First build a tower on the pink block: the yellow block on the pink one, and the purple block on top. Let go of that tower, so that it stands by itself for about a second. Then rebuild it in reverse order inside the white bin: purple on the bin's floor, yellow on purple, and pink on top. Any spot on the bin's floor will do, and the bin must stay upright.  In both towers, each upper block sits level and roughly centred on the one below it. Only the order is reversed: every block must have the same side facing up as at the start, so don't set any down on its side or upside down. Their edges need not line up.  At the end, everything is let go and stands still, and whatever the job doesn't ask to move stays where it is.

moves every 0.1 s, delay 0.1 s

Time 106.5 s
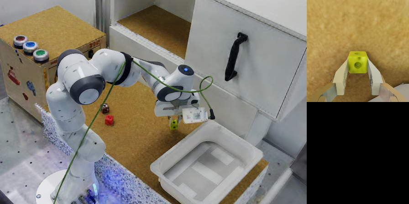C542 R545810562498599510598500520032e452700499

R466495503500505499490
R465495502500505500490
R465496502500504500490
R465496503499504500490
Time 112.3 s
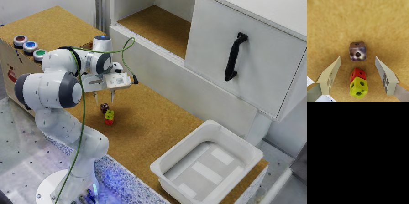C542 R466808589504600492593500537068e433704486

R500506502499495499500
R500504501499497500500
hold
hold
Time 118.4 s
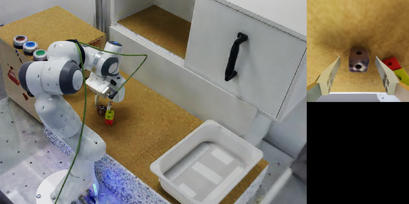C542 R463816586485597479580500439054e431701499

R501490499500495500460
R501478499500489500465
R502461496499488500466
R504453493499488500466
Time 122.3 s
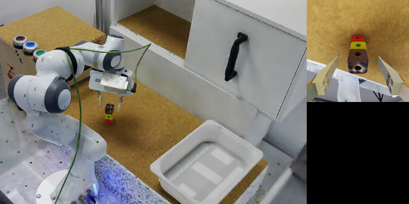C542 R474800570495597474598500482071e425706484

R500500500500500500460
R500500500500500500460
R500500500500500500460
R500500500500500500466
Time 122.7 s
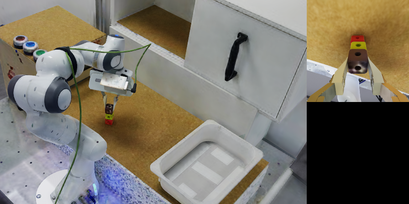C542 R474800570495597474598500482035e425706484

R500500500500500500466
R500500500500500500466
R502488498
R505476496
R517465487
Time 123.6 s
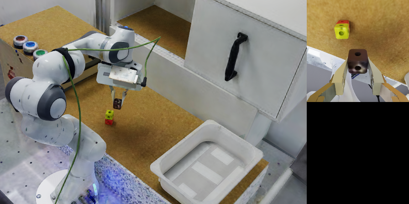C542 R487783560495597474598500481035e422708480

R516492488
R517491487
R521492484
R528490478
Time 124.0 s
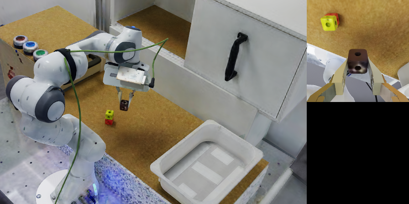C542 R494780555495597474598500481035e422709480

R518493486
R516495488
R522496484
R530494478
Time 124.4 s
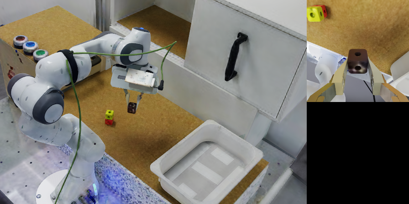C542 R505777546495597475598500481035e423708480

R520496487
R518498489
R523498484
R531497478
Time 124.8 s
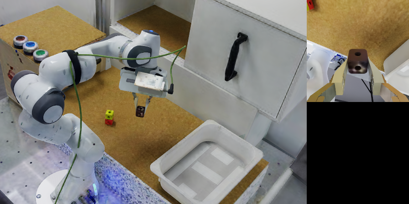C542 R512776540495597474598500481035e424707481

R520498487
R518500489
R523500485
R531500478
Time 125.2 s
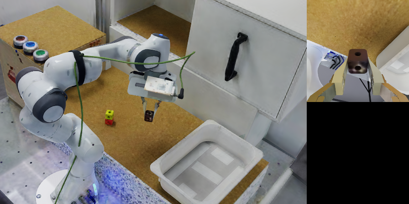C542 R523775532495597475598500481035e427706483

R520501487
R518502489
R523502484
R532504477
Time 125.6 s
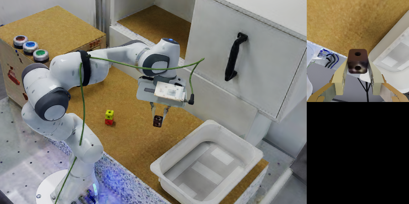C542 R531776526495597474598500481035e430704485

R521503487
R518504490
R522505485
R531508477
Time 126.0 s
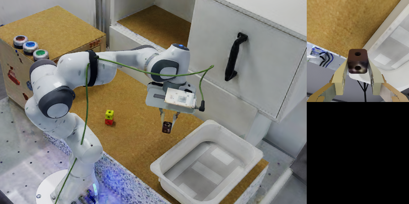C542 R540777519495597474598500481035e434703488

R521506486
R518506490
R521508486
R529513478
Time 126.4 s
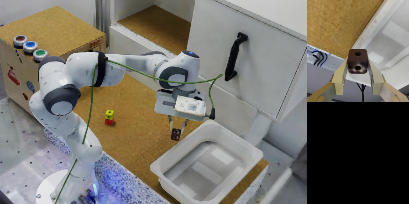C542 R549780512495597474598500481035e440701491

R520510487
R517510491
R519514487
R526521480
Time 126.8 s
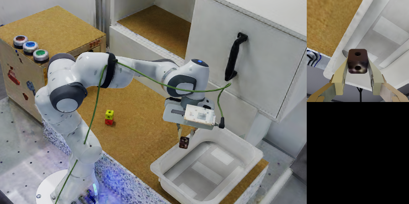C542 R558787505495597474598500481035e447700494

R518515488
R514515493
R515520491
R521530485
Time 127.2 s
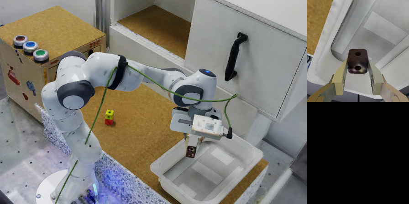C542 R564793501495596474598500481035e453700497

R514521492
R509519497
R507521497
R508529494
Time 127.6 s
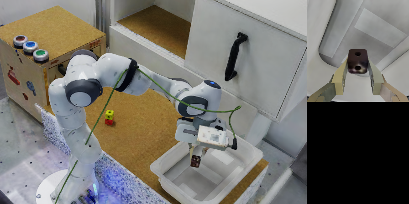C542 R569804497495596474598501481035e460700501

R508524496
R504515500
R502512500
R501513500
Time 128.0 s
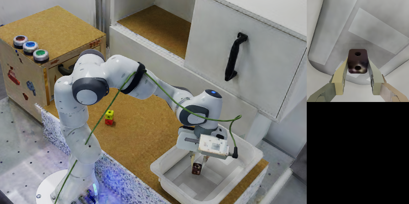C542 R570811496495596474598501482035e464700503

R502511500
R502509500
R502506500
R501506500
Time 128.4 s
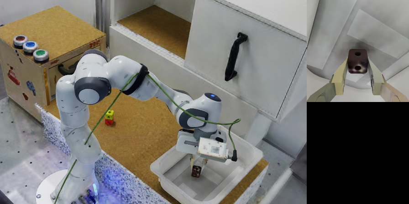C542 R570814496495596474598500481035e466701504

R501507500
R501509500
R501507500
R501503501
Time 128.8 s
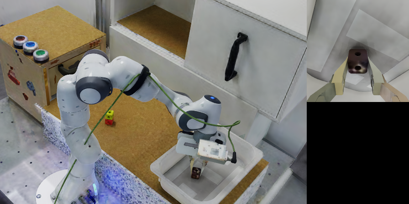C542 R570816496495596474598501482035e467701504

hold
hold
hold
hold
hold
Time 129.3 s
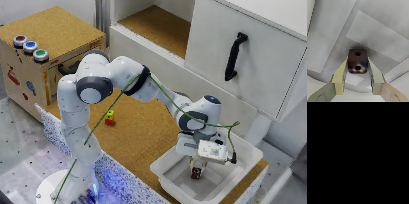C542 R570816496495597474598500482035e467701504

hold
R501501500500500500514
R501501500500500500511
R500500500500500500508
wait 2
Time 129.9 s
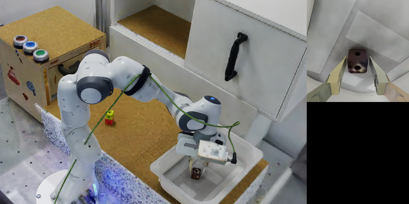C542 R570816496495597474598500482045e466701504

hold
R500487500500500500524
R500475500501500499524
R496457503502500499512
R490450505
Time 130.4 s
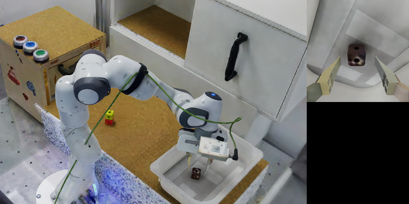C542 R570807497496597476598499482068e461700501

R480451513501500501500
R474456520501500500500
R471472522
R473483519
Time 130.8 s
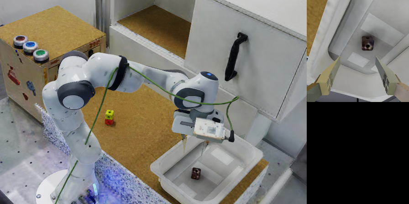C542 R559787505496598479598500482069e448700495

R474491518500501500500
R484493512
R481493513501500500500
R477496516
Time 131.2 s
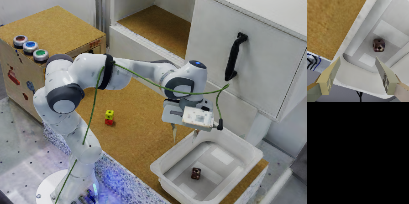C542 R551784511496598479598500482069e440701491

R471495523501500500500
R480496515
R482499513
R478501517501501500500
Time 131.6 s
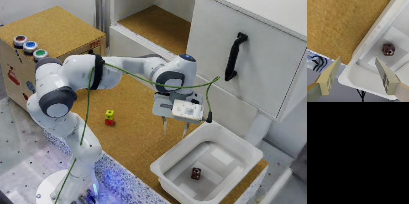C542 R542782519496598480598500482069e433703487

R470500524
R479499514
R481502512501500500500
R478504517
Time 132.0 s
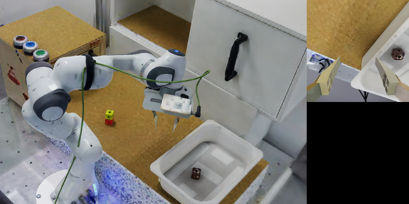C542 R532783526496598482598500482069e428705484

R470503523502500499500
R480501515
R481503512
R478505517
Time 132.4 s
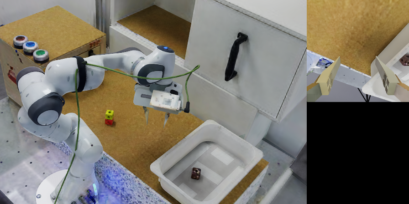C542 R524783532497599484598500482069e423708481

R470506524501501500500
R480503514
R482504512
R478506517
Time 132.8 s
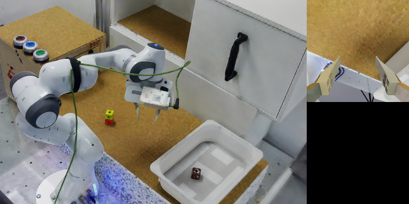C542 R515785539497599485598500481069e420710479

R470508523501500499500
R480505514
R483505512
R479508517
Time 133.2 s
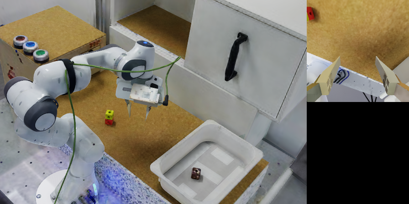C542 R506787546497599486598500481069e418712476

R471510524501500500500
R481506515
R483506512
R479509517502500499500
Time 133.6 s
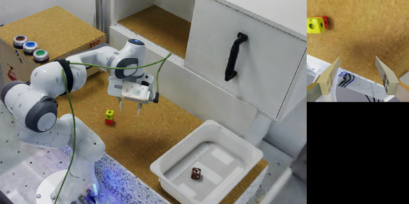C542 R497790553497599487598501481069e417713474

R472512523
R482508514
R483507512
R480509517501501500500
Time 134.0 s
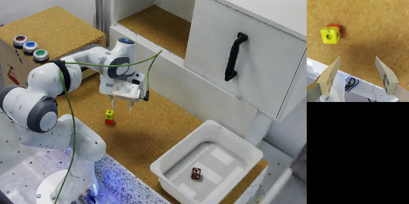C542 R488793560498599488598500482069e417714473

R476512520
R482510515501500500500
R488509510
R490509509
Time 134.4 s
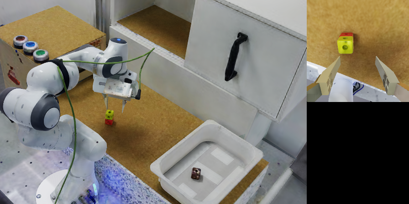C542 R479797566498599489598500482069e418713473

R491509508
R493506507
R495505505
R495505505
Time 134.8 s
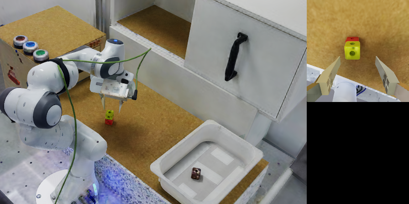C542 R476800569498599489598500482069e419712473

R495505504
R495504504
R495505505
R497504504
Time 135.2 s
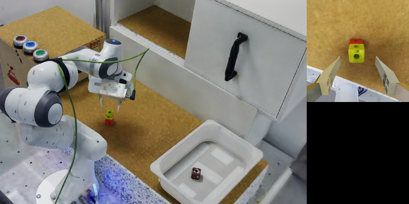C542 R474802570498599489598500482069e420712474

R499502502
hold
hold
R500507500
R500514500
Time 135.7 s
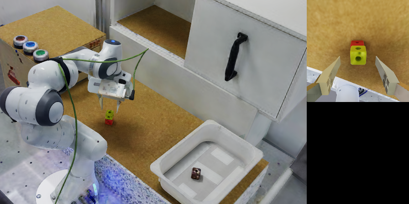C542 R474802571498599489598500482069e420712475

R500517500
R500514501
R500508501
R499507501
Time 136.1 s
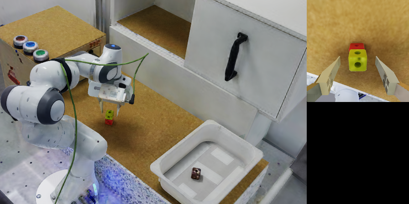C542 R474808570498599489598500482069e421711475

R499504501500500500460
R499502501500500500460
R506491496501500500460
R511483492501500500465
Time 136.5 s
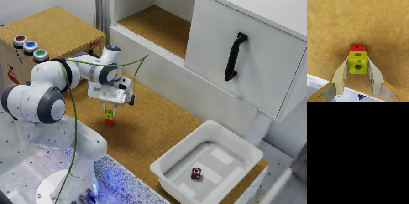C542 R475807570498599490598500481032e420711475

R520479483500500500468
R524483479499500500468
R527486478499500500468
R516491487
